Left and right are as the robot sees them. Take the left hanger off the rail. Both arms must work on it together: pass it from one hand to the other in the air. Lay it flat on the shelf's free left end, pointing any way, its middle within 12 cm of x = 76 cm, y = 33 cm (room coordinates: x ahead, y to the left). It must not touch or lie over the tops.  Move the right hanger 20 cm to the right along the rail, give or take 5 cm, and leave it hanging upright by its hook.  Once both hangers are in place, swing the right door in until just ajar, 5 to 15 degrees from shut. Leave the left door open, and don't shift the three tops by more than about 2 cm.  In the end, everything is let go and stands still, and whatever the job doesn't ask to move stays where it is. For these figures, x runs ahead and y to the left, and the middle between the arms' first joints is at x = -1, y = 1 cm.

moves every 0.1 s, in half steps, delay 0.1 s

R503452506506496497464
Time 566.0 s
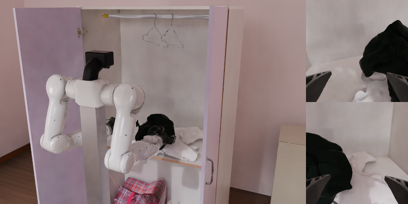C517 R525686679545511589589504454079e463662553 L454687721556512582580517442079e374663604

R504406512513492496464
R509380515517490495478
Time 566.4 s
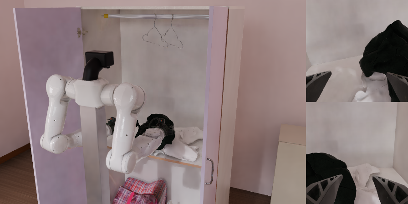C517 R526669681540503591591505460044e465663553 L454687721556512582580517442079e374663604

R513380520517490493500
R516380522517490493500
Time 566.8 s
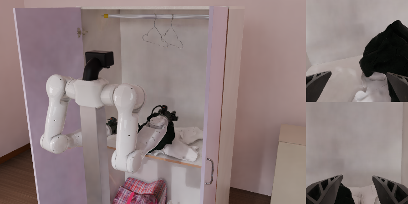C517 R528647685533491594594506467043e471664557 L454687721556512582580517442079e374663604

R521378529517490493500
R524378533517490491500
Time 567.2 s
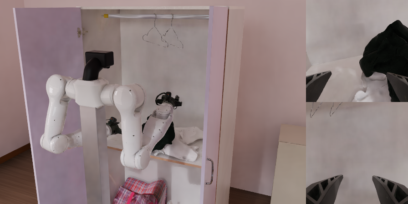C517 R532624691525480595597505475043e480665567 L454687721556512582580517442079e374663604

R526380534517492493500
R524378533517490493500
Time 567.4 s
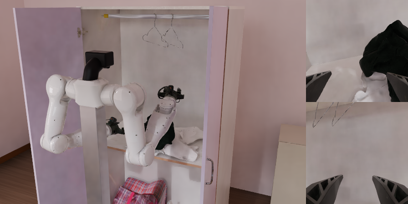C517 R534613695522474594598505478043e486665574 L454687721556512582580517442079e374663604

R526382532517490493500
R524380533517490493500
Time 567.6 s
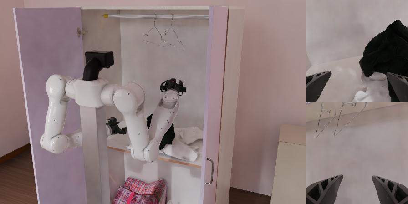C517 R536602698518469593598504483043e492663581 L454687721556512582580517442079e374663604

R526380532517492493500
R525378530517492493500
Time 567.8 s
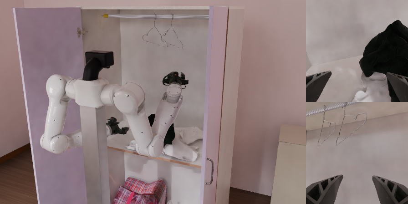C517 R539591702514463592599503486043e497660588 L454687721556512582580517442079e374663604

R523378531517490493500
R523378531517490493500
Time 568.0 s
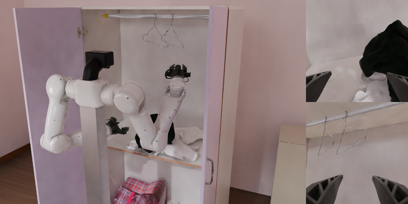C517 R541577706509457590600502491043e504654597 L454687721556512582580517442079e374663604

R523378531517490495500
R513422518512494496500
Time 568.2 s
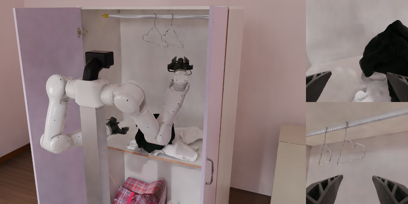C517 R544566709505452588600501495043e508649603 L454687721556512582580517442079e374663604

R505466505
R500496502
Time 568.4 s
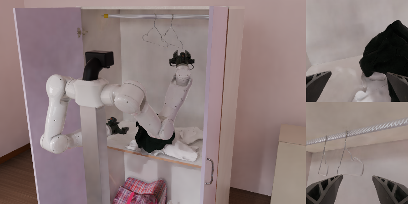C517 R545562709504450587600500495043e509646606 L454687721556512582580517442079e374663604

hold
hold
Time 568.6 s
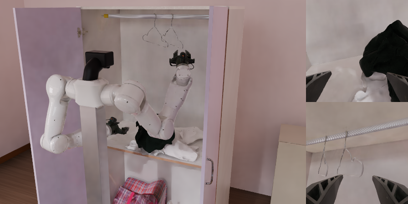C517 R545562710504450587600500495043e510646606 L454687721556512582580517442079e374663604

hold
R505492519500486500500
R513484540498472502500
R521474551498468502500
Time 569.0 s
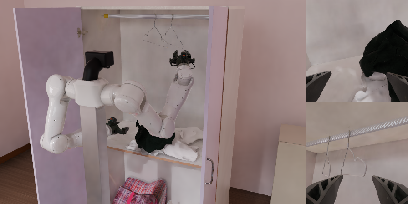C517 R545562713497450587600500503043e512643608 L454687721556512582580517442079e374663604

R518468550500470500500
R513474532502482500500
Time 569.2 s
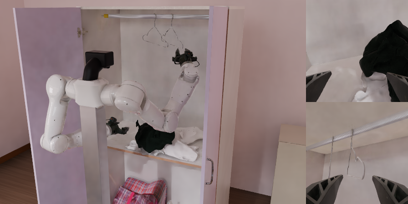C517 R546560718487451586599501515043e516637611 L454687721556512582580517442079e374663604

R506474523502490502500
R494478525500490502500
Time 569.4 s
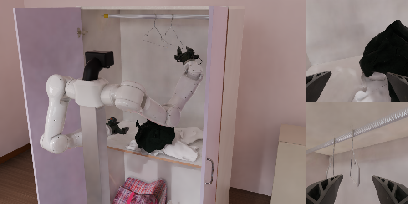C517 R547558721482450585598501521043e518631614 L454687721556512582580517442079e374663604

R490480526500490500500
R491482522500492500500
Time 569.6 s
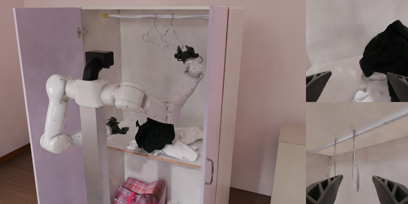C517 R547556723480451585597501524043e519628616 L454687721556512582580517442079e374663604

R495484517500494500500
R494486513502494500500
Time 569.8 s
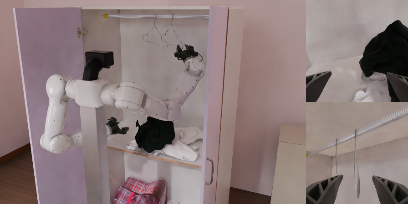C517 R546555726477451584596501527043e520625618 L454687721556512582580517442079e374663604

R494488513
R494490513500496502500
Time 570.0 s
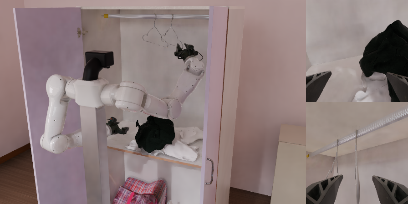C517 R546554727476450583596500528043e520623619 L454687721556512582580517442079e374663604

R494490513500494502500
R496492511
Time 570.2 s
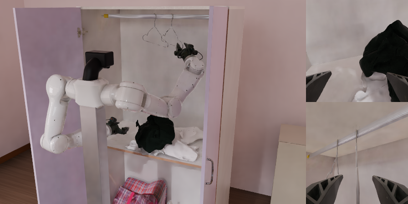C517 R545553728474450583595501530043e520621620 L454687721556512582580517442079e374663604

R497494507500498500460
R496498503500498500460
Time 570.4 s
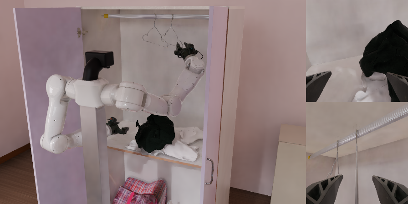C517 R545553729474450583595501531036e520620620 L454687721556512582580517442079e374663604

R498498500500500500471
R500500500500500500491
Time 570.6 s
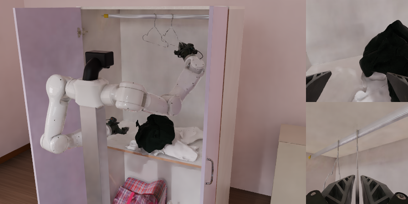C517 R545552729474450583595501531007e520620621 L454687721556512582580517442079e374663604

R500500500500500500494
R500502500500500500494
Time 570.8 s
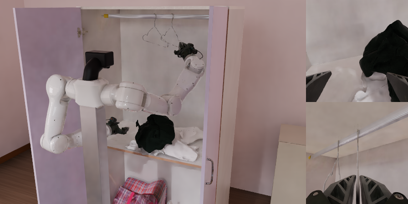C517 R545552729474450583595501531006e520620621 L454687721556512582580517442079e374663604

R500500500500500500494
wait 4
R506494489500504500494
R515488479500508500494
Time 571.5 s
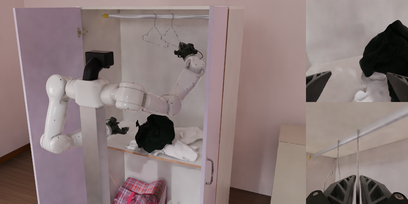C517 R545552728474450583595501530006e520620620 L454687721556512582580517442079e374663604

R534492462500518500494
R549502451500526500494
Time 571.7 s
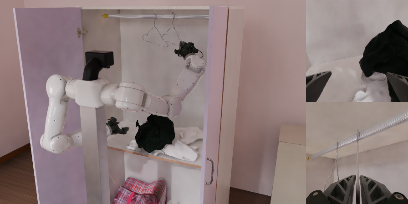C517 R547550726477450584596501527006e520622619 L454687721556512582580517442079e374663604

R537506464500520500494
R535510466498520500494
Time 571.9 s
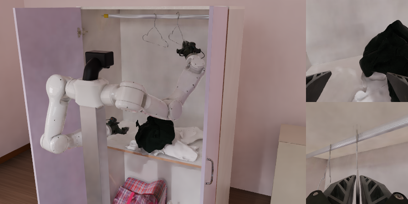C517 R552550721486450585599501517006e521626616 L454687721556512582580517442079e374663604

R546506458498528500494
R535504468500520500494
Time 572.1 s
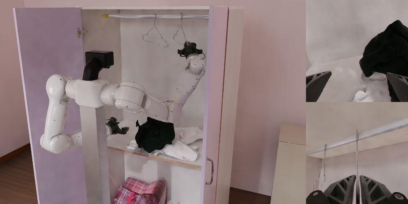C517 R555550718491450586599501511006e521628615 L454687721556512582580517442079e374663604

R530508473500518500494
R537506469500522500494
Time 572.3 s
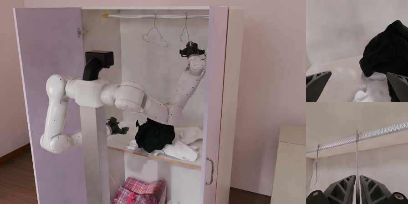C517 R559550714499450587600501502006e521631612 L454687721556512582580517442079e374663604

R534504470500520500494
R527506477500516500494
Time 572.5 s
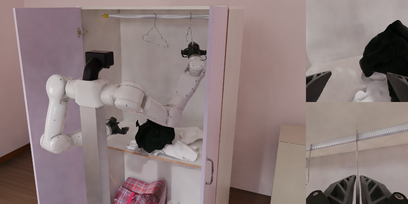C517 R563550711506450586600501494006e520632611 L454687721556512582580517442079e374663604

R525504480500516500494
R523504482498514500494
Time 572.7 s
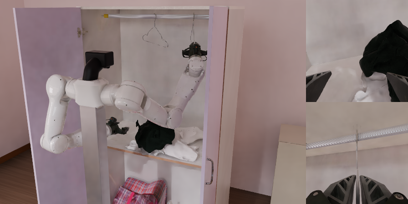C517 R565550709510450586599501489006e520634610 L454687721556512582580517442079e374663604

R518504487498510500494
R516504489500508500494
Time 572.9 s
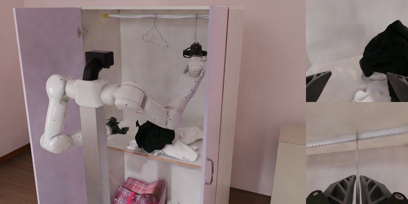C517 R567550708513450586599501486006e520634610 L454687721556512582580517442079e374663604

R514504489500508500494
R511502492500506500494
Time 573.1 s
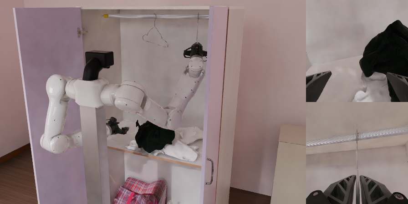C517 R568550707515450585599501483006e520634609 L454687721556512582580517442079e374663604

R508506497500504500494
R510512500500506500494
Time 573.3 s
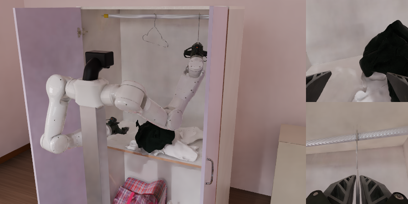C517 R569551707516450585598501482006e520635609 L454687721556512582580517442079e374663604

R510512500
R504508501500502500537
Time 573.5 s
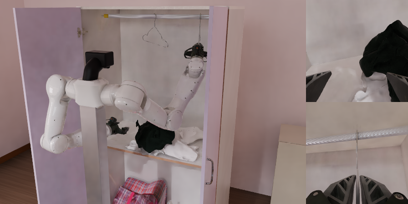C517 R570551707518450585598501480006e520635609 L454687721556512582580517442079e374663604

R502506502500500500537
R502506502498500500528
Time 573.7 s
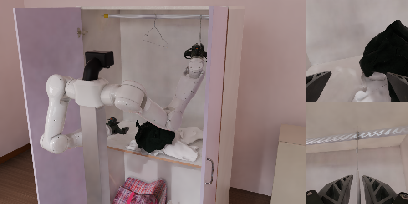C517 R570552707518450585598501480034e520635609 L454687721556512582580517442079e374663604

R502506502498500502509
R500502500
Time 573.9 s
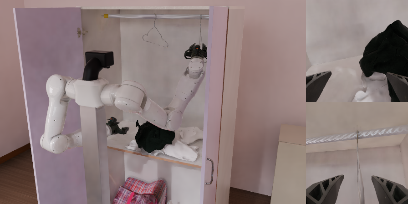C517 R570552707518450585598501480042e520635609 L454687721556512582580517442079e374663604

hold
hold
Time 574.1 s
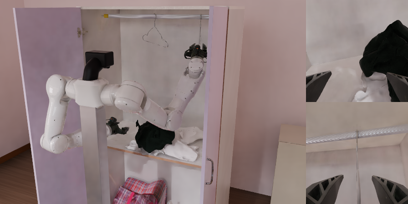C517 R570552707518450585598501480042e520635609 L454687721556512582580517442079e374663604

hold
hold
